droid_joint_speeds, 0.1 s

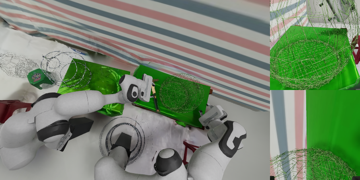R joints -54 59 6 -67 62 114 32, 600 -771 132, 71 47 -51, -56 -6 -83, 78. L joints -35 55 -15 -73 -66 159 142, 583 -342 161, 15 -79 -59, -98 -19 0, 77. Camera 384 -265 900, 20 7 -98, 36 -93 0

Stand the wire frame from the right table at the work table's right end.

[0.01, -0.01, 0.01, -0.02, 0.03, 0.04, -0.04, 0.00, -0.02, 0.02, 0.01, 0.03, 0.00, 0.00, -0.02, 0.00]
